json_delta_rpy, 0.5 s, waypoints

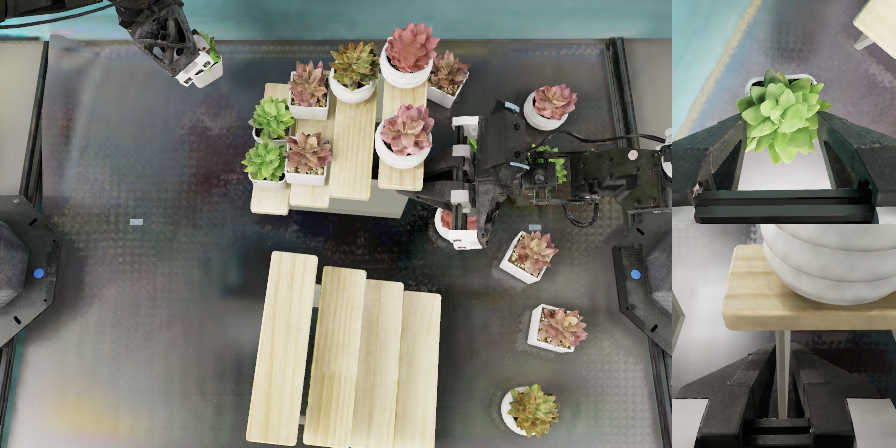R 97 -77 125, 7 92 -38, 100 -7 1, 7. L 291 200 112, 21 -29 -93, -82 -58 0, 43. Camera -166 21 811, 29 -2 -96, 1 -100 2

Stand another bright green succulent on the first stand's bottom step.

{"right": {"grip": 0.00}, "left": {"position": {"x": -3.1, "y": -14.4, "z": 38.5}, "rotation": {"roll": -0.1, "pitch": -0.2, "yaw": -14.5}, "grip": 0.00}}
